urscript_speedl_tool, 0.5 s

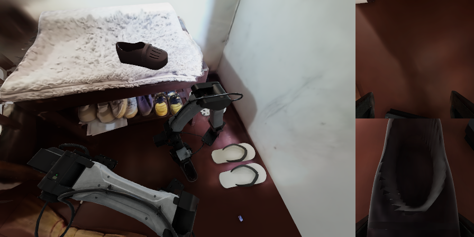R 47 723 160, 35 71 -61, -88 3 -48, 64. L -262 503 60, -23 97 9, 33 -1 94, 71. Camera 750, 1 86 52, 100 -1 0

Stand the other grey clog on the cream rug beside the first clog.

speedl(in_tool([0.109, 0.011, -0.139, -0.30, -0.31, 0.35]), a=5) # right
rq_move(101) # right
speedl(in_tool([0.000, 0.000, 0.000, 0.00, 0.00, 0.00]), a=5) # left
rq_move(68) # left
